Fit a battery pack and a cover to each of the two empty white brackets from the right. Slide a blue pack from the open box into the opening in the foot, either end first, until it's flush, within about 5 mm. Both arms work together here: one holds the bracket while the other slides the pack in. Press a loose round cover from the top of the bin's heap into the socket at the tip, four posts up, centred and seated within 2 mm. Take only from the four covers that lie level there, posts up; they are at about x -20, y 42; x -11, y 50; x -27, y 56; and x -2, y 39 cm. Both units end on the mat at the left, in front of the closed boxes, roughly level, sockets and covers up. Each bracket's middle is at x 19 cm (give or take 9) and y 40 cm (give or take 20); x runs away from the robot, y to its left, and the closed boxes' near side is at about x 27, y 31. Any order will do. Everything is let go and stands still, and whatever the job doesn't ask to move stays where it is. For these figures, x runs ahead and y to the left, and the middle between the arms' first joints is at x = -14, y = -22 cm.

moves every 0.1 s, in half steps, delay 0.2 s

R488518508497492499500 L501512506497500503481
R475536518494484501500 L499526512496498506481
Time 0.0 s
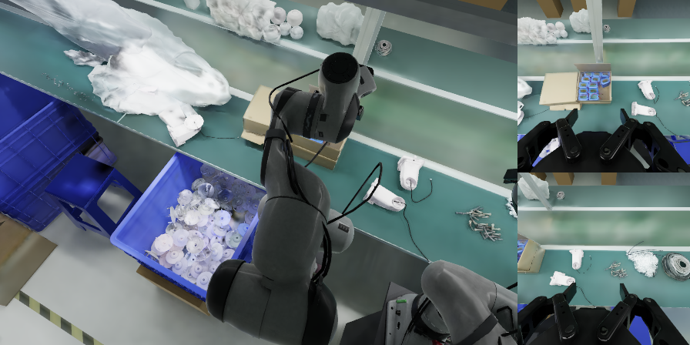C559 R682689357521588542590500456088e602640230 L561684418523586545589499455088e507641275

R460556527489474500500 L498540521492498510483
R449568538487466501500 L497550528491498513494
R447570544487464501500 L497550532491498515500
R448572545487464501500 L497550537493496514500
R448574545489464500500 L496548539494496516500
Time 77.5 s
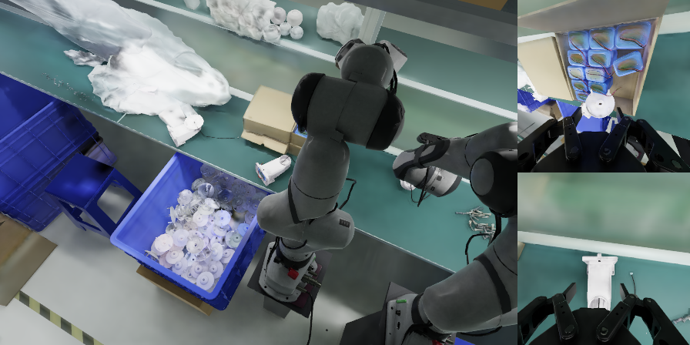C559 R657766418512592537595500468088e629623325 L567735444456589489583535457075e544618360

hold
L495504498
L490508498502502499500
L487512495
L484516494503502497500
L486520493
L487522495505502496500
L489524496505502496500
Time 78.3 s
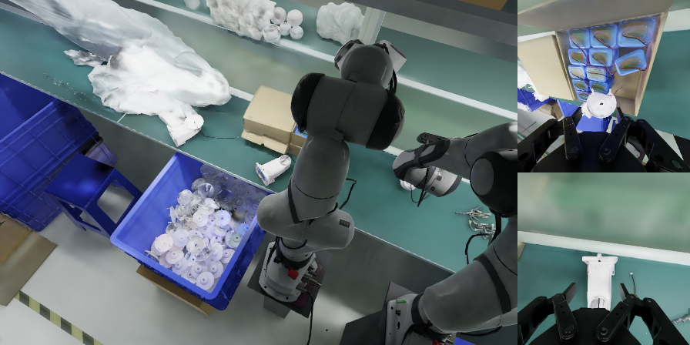C559 R657766418512592537595500468088e629623325 L566736444455589488583536457075e544618360

L490524498505502496500
L490524498505502496500
L491524500505502496500
L493522499505502496500
L494522501505502496500
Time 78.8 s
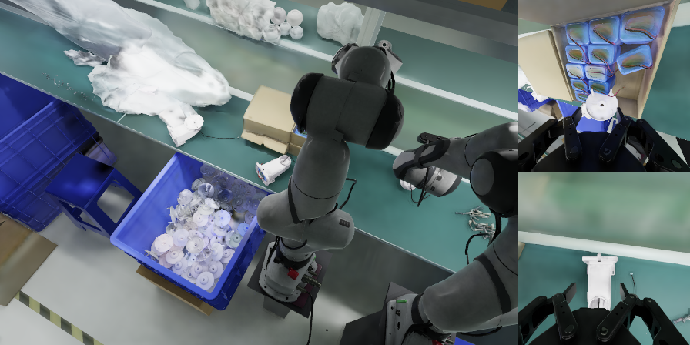C559 R657766418512592537595500468088e629623325 L564739443455589489582536456075e544618360

L496518502504502494500
L498514501504502494500
L499512503504502494500
L501510502504502494500
L501510502504502494500
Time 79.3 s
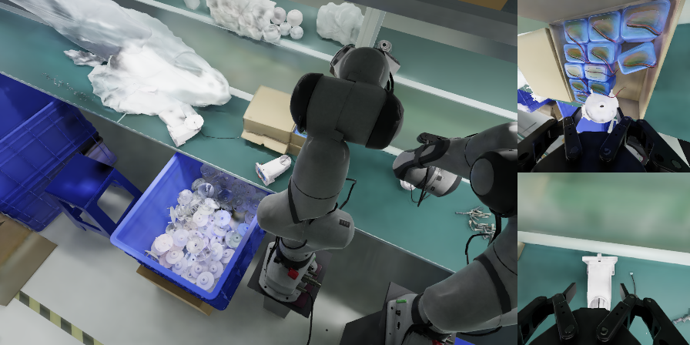C559 R657766418512592537595500468088e629623325 L563740443455589489582536456075e544618360

L497508499
L497504497
hold
L501494497
L503492497
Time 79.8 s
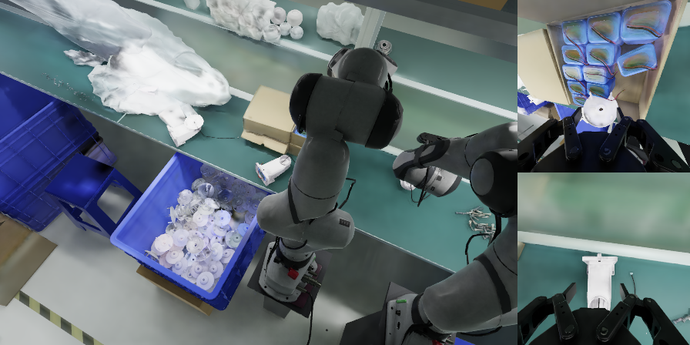C559 R657766418512592537595500468088e629623325 L563743444457590490583535457075e544618360

L504494498
hold
hold
hold
hold
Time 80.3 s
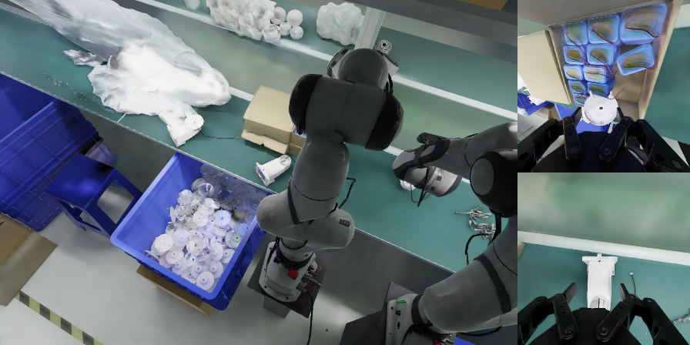C559 R657766418512592537595500468088e629623325 L563741443458590491583535456075e543617359

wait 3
L501502497
L498504496
L498504496498498501460
L499502498498498501460
L500502500498498501460
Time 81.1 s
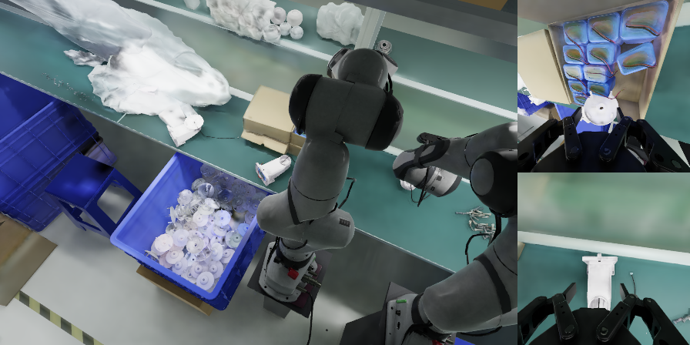C559 R657766418512592537595500468088e629623325 L563742443457590491583535456074e543617359

L500502500498498501460
L500502500498498501460
L500502500498498501460
L500502500498498501460
hold
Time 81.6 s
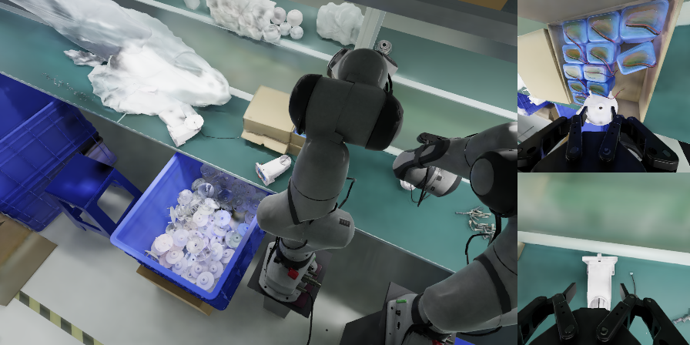C559 R657766418512592537595500468088e629623325 L563742443457590491583535456052e543617359

hold
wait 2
L499476498
L499452498
L492424501506496499490
L486400508513492499490
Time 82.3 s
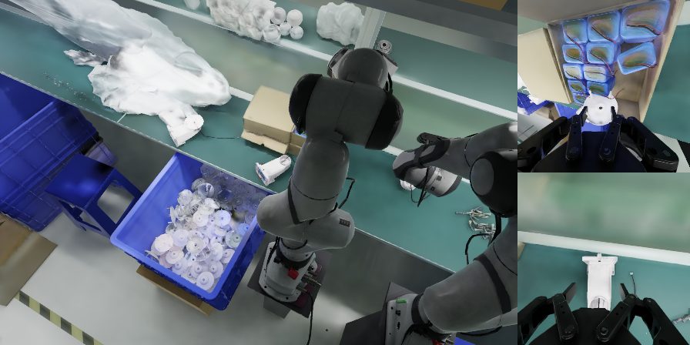C559 R657766418512592537595500468088e629623325 L563741443457590489583535457052e543617358

L476410515523484498490
L466428518533476496490
L461454520538468496490
L456474520542466496490
L455486522547466496490
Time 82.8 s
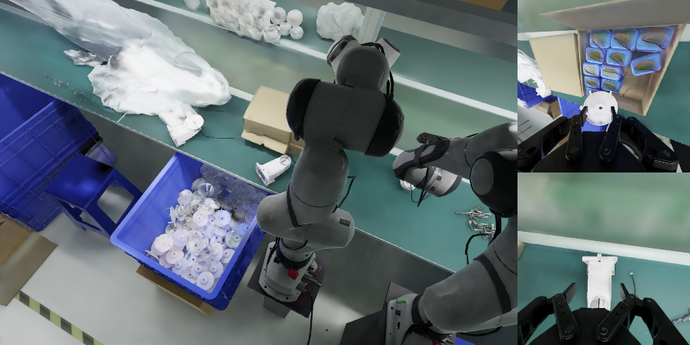C559 R657766418512592537595500468088e629623325 L559728447458591494587538470052e541615353

L454488525548466498490
L456488524550466499490
L459488525550466499490
L459490525550466499490
L459490525549468497490
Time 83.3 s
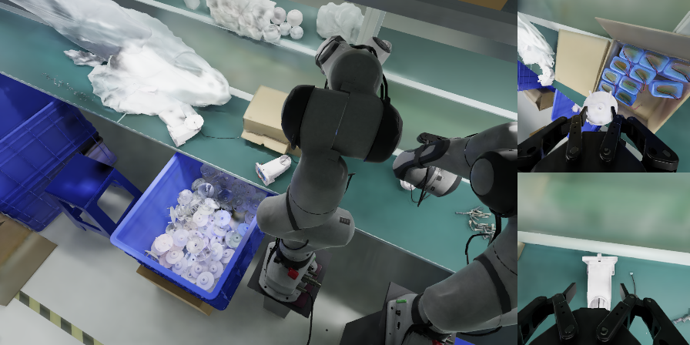C559 R657766418512592537595500468088e629623325 L552728451459591504591541499052e539614349

L459492525549468497490
L459494525549468497490
L459498525549468497490
L461500524549468497490
L461502524549468496490
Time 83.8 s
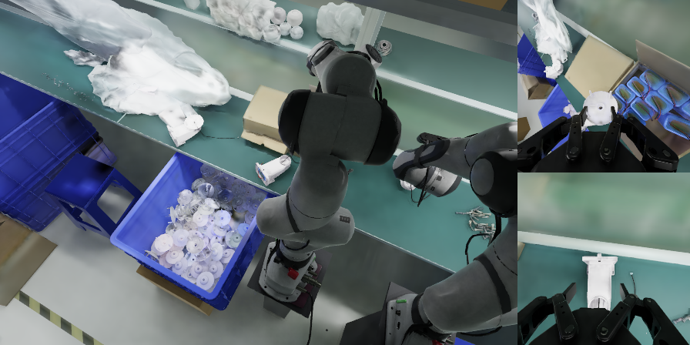C559 R657766418512592537595500468088e629623325 L543729457456588518587537534052e537614346

L461504526549468496490
L462508528549468496490
L465512529548470494490
L481512522535480495490
L487514519532482494490
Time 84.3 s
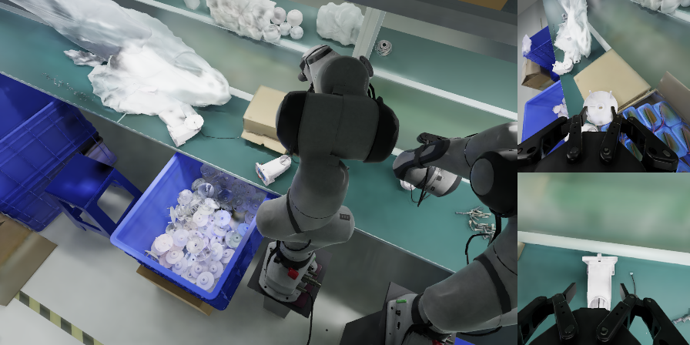C559 R657766418512592537595500468088e629623325 L534730462450582528576526559052e537614347

L491512519532482494490
L491510519532484494490
L498508514524490494490
L499506513522494495490
L499504513520494495490
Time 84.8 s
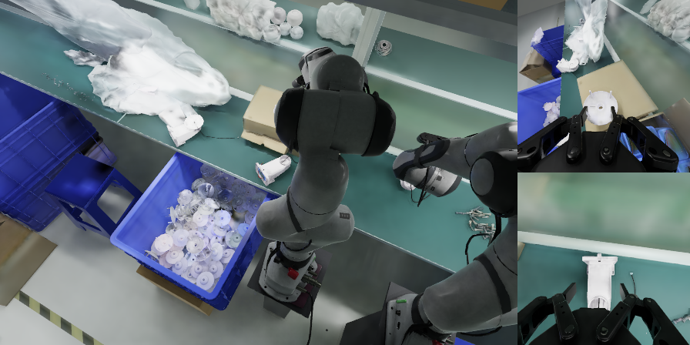C559 R657766418512592537595500468088e629623325 L529733465445576534565514574052e536614350

L499504516522494495490
L499506516522492495490
L499506516522492495490
L502504514517496494490
L506500513513500494490
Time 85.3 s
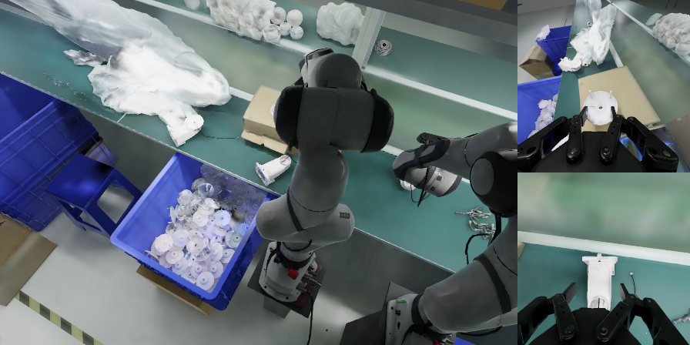C559 R657766418512592537595500468088e629623325 L526734467442573537559506580052e536615352

L509498511509502496490
L512494512509504496490
L512494512507506497490
L512494512507506497490
L510496508505504498490
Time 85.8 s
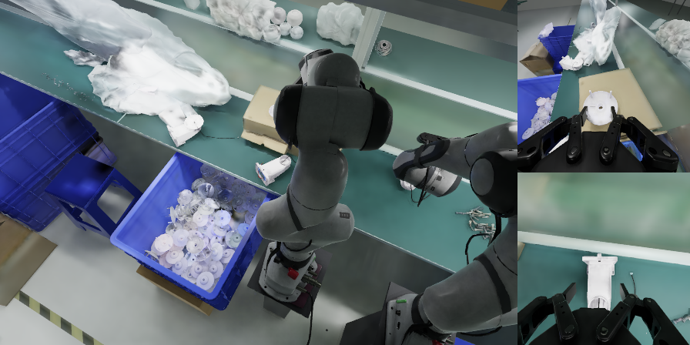C559 R657766418512592537595500468088e629623325 L525735467442572537557503582052e536615353

L508496503
L504498500
hold
hold
hold
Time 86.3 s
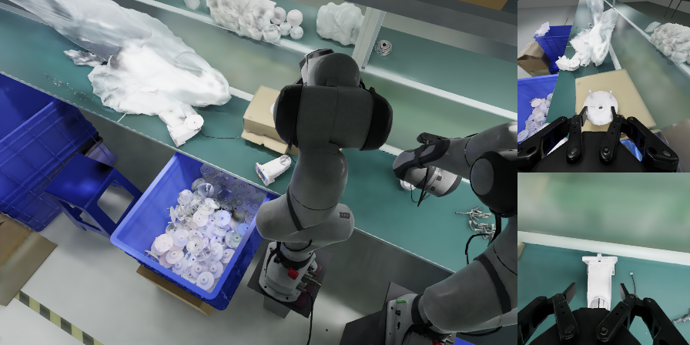C559 R657766418512592537595500468088e629623325 L527735469443572540558501581052e536615353

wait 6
L498498496
L498498496
L498498496
hold
hold
hold
hold
hold
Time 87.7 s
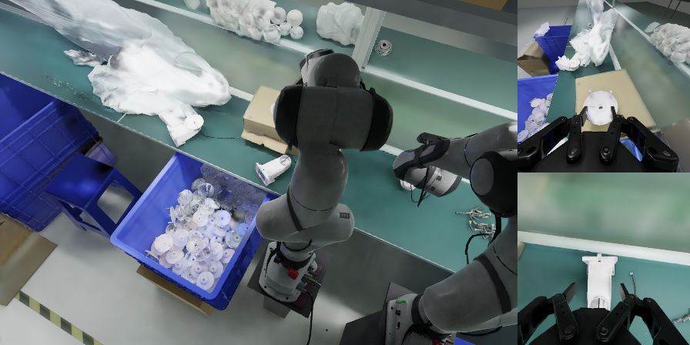C559 R657766418512592537595500468088e629623325 L527734468443572540559501581052e536615353

hold
L500506500
L500512500503500501490
L500518500503500503490
L500522500
L503524501
L502528505
L501526508
L501524508
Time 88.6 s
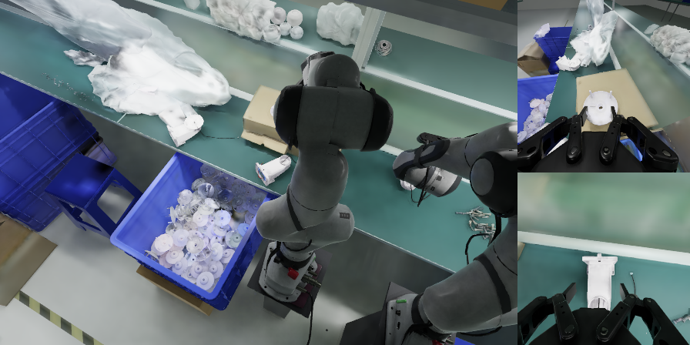C559 R657766418512592537595500468088e629623325 L526736467443571541559500581052e536615353

L502520510
L502516510501502502537
L502512510501502502537
L502512510500500500537
L501512508500500500529
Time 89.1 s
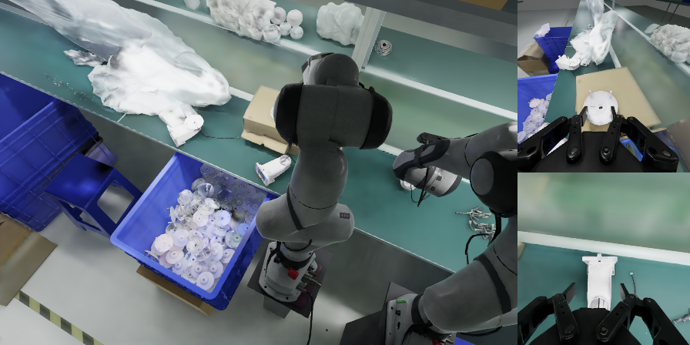C559 R657766418512592537595500468088e629623325 L526738467442570542559500581060e536615354

L501512508500500500519
L501510508500500500510
L501508508
L502502510
L502500510
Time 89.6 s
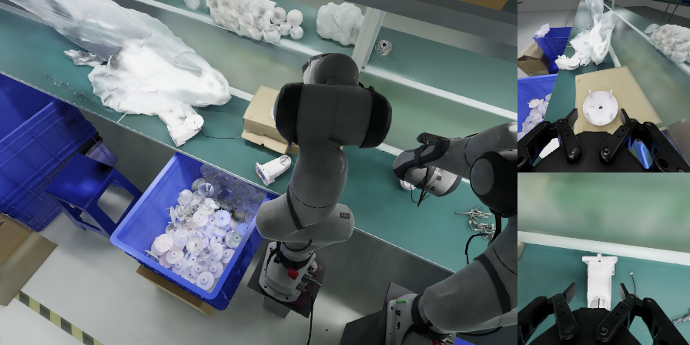C559 R657766418512592537595500468088e629623325 L526739467442570542559500581088e536615355

L501498508
L500498504
hold
hold
hold
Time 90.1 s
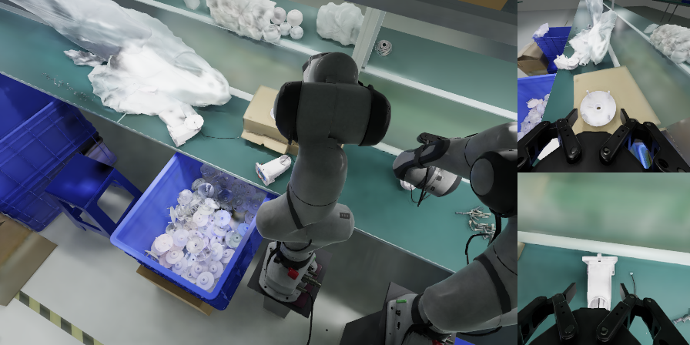C559 R657766418512592537595500468088e629623325 L527740468442570542559500581088e536616356

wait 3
L499496498498494495500
L499494498497490488500
L501490497495480478500
L502488495490474469500
L503484497489470466500
L501480497490470463500
L501480497489470461500
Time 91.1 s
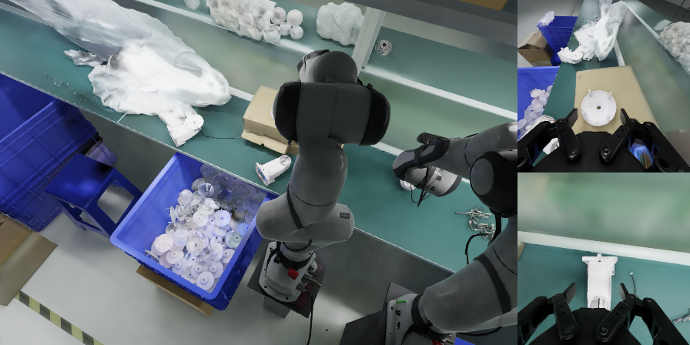C559 R657766418512592537595500468088e629623325 L527739468446577533548496588088e536616356

L500480496489472461500
L498482496491472460500
L498484496491472460500
L498486496492470462500
L499486498490470463500
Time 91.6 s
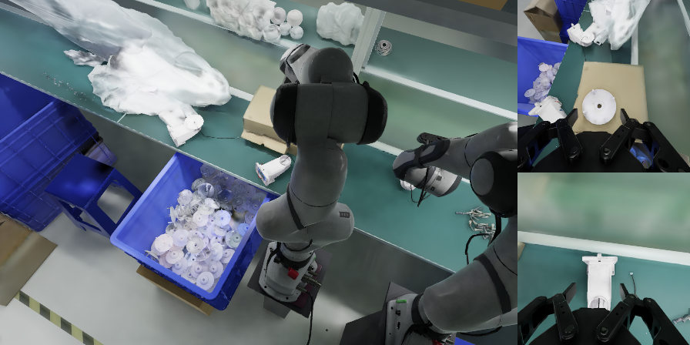C559 R657766418512592537595500468088e629623325 L526736468460590518527492596088e534616356

L498488496490470463500
L498490496487470462500
L497494499487470462500
L496496502486472460500
L497498503486472460500
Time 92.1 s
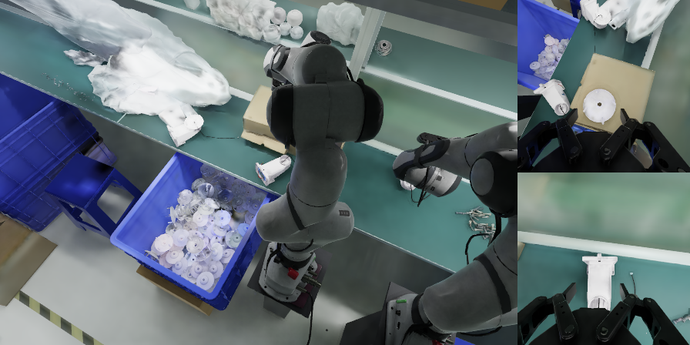C559 R657766418512592537595500468088e629623325 L525734469479597509504492600088e532616357

L498498505486472460500
L502500504489482470500
L506500504492492482500
L513500501495498489500
L517498499496502491500
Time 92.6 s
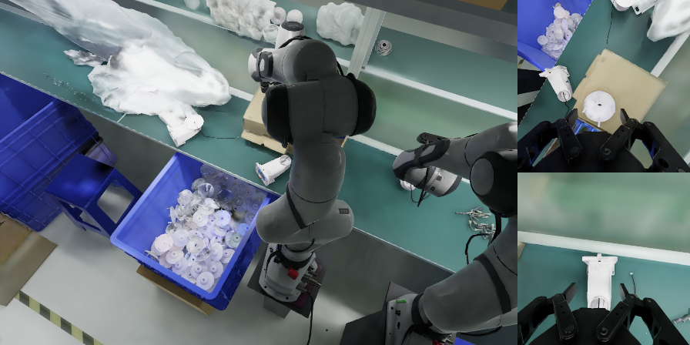C559 R657766418512592537595500468088e629623325 L522734469496600502486497599088e530617359

L518498496496502491500
L518496496495502494500
L514498498496502495500
L508498499
hold
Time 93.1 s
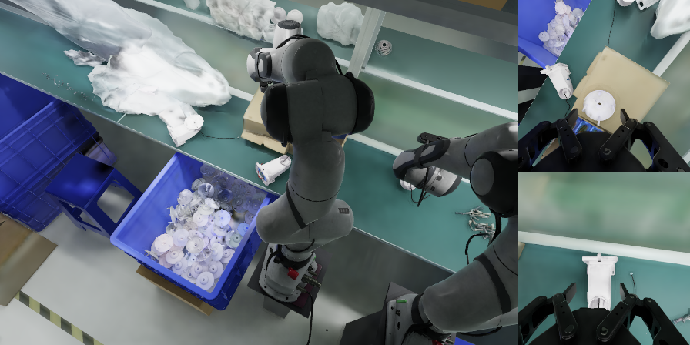C559 R657766418512592537595500468088e629623325 L523734469499600501485499599088e530617360

hold
hold
hold
hold
hold
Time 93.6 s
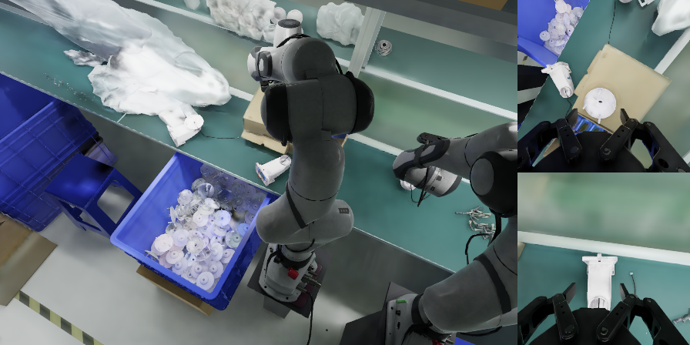C559 R657766418512592537595500468088e629623325 L524734469500600499486501599088e530617361

hold
L502506499
L502512499500502500500
L502518499
L502520499
L500522500
L501522502
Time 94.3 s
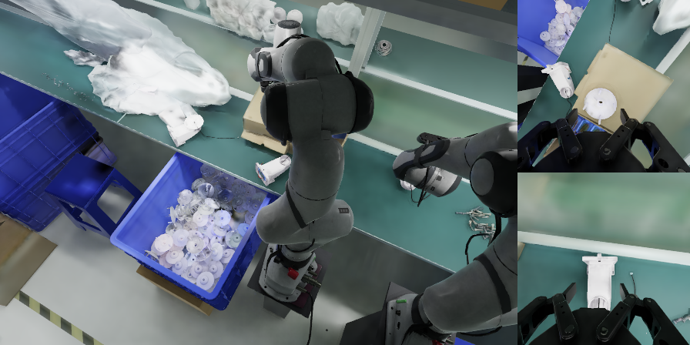C559 R657766418512592537595500468088e629623325 L524735469500600499487501599088e530618361

L499522503
L500524504
L498524505506502499500
L498524505506502499500
L500522504507500501500
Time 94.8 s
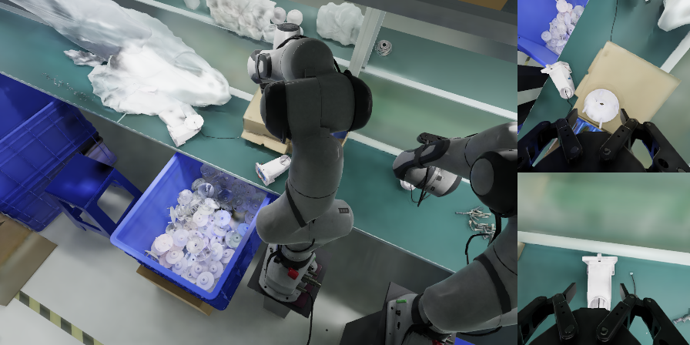C559 R657766418512592537595500468088e629623325 L524738468500600497487503599088e530618363

L499520503507500501500
L501514502507500501500
L500510500507500501500
L500508500
L500506500
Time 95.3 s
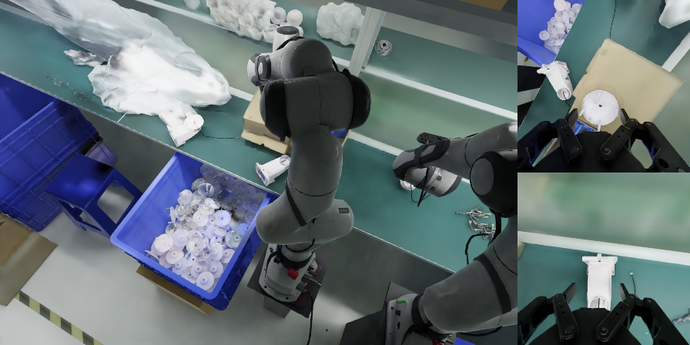C559 R657766418512592537595500468088e629623325 L524741469501600497487503599088e530619365

L499504498
hold
L500496496
L500494496
L500494496
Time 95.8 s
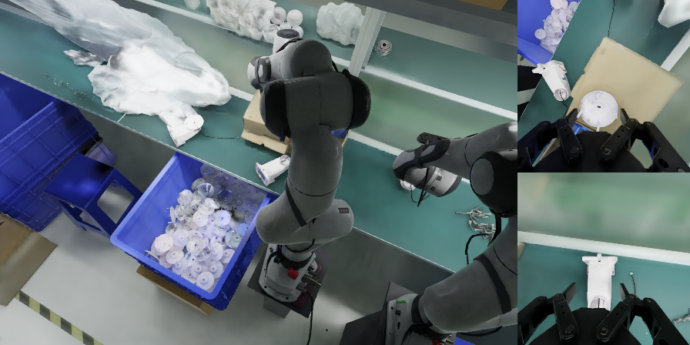C559 R657766418512592537595500468088e629623325 L524742469500600500487500599088e530619364

L501494497
hold
hold
hold
hold
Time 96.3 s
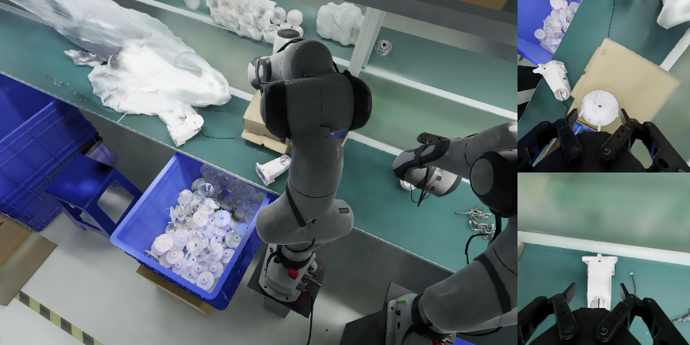C559 R657766418512592537595500468088e629623325 L524741469500600501487499599088e530618363

hold
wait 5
L498502501498500501460
L498502501498500501460
L498502501498500501460
L498502501498500501460
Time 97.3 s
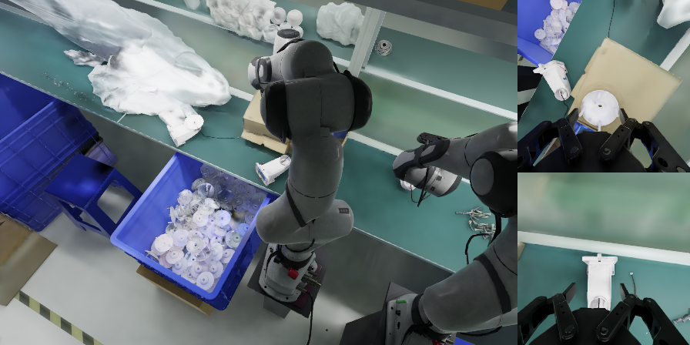C559 R657766418512592537595500468088e629623325 L524741469500600501487499599076e530618363

L498502501498500501460
L498502501498500501460
L498502501498500501460
hold
hold
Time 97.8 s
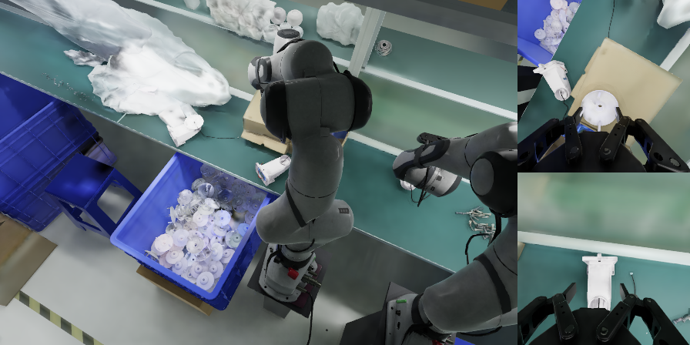C559 R657766418512592537595500468088e629623325 L524741469500600501488499599071e530618363

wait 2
L499478498
L500454496
L504444474501486502490
L507438453502472504490
L510448425502460505490
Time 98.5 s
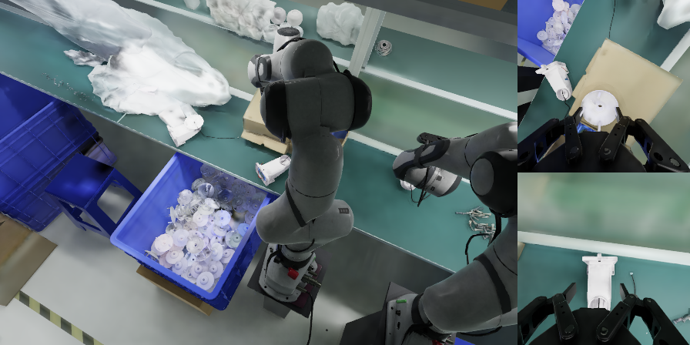C559 R657766418512592537595500468088e629623325 L524740469500600499487501599071e530618363

L513464402501454506490
L515478388501452508490
L514484381503450507490
L514488381503448507490
L515488383504448509490
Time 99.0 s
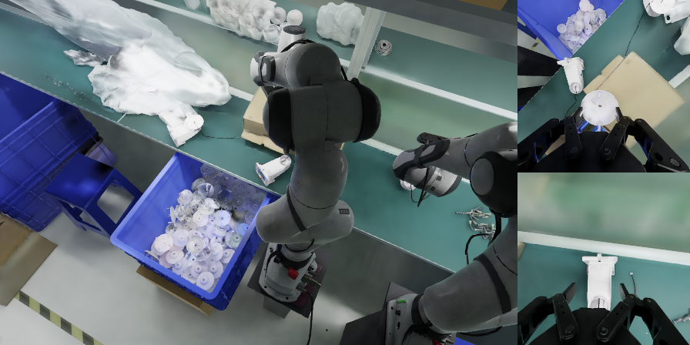C559 R657766418512592537595500468088e629623325 L525734458497600496462502593071e531615353

L515496392504450509490
L514504399504450509490
L513524408506456508490
L511544414505462506490
L509566437507476506490
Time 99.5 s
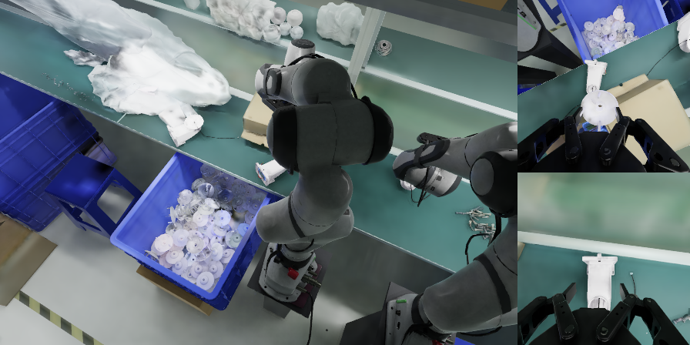C559 R657766418512592537595500468088e629623325 L528736440493599493432501573071e533613340

L506580460508488503490
L504580476510494502490
L501560488507498501490
L501552497507498501490
L502544504507500501490
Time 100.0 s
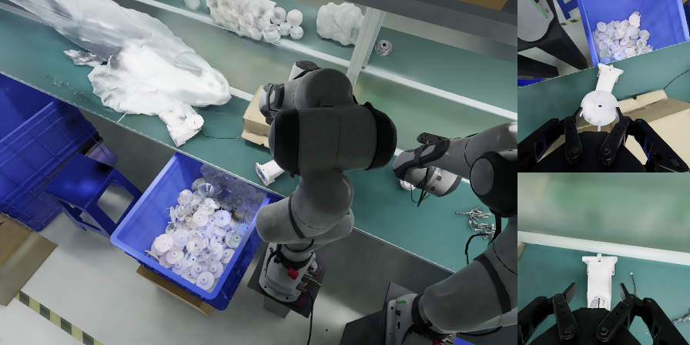C559 R657766418512592537595500468088e629623325 L529747431491599491425499566071e534612339

L502542505509500500490
L502538504506500499490
L501534502506500499490
L501528502506500499490
L502524504509500500490
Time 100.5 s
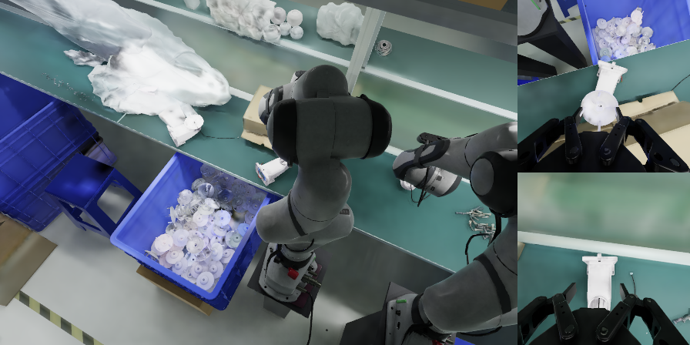C559 R657766418512592537595500468088e629623325 L530755431491599491425499566071e533613345

L502522504509500500490
L503520501509498500490
L503518501506498499490
L503512501506500499490
L501506502506500499490
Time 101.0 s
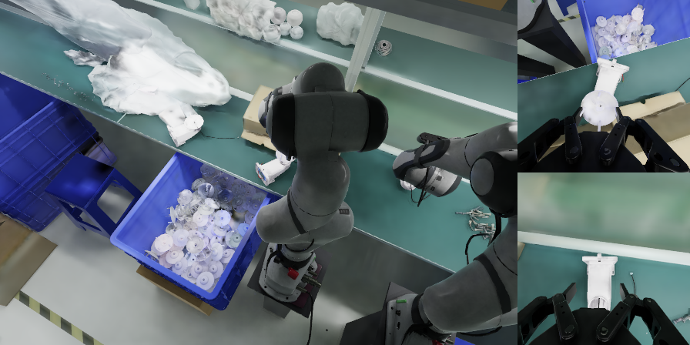C559 R657766418512592537595500468088e629623325 L530760431491599492425499566071e533614349

L502502504508500499490
L502500504508500499490
L502498504508500499490
L501498502506500499490
hold
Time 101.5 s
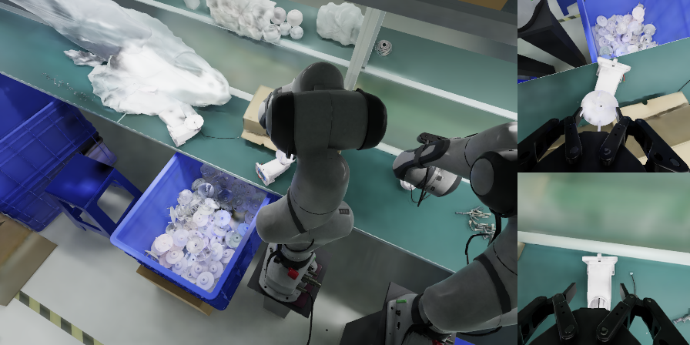C559 R657766418512592537595500468088e629623325 L530761431491599492425499566071e533614350

hold
L501496497
L501496497
L499494498
L499494498
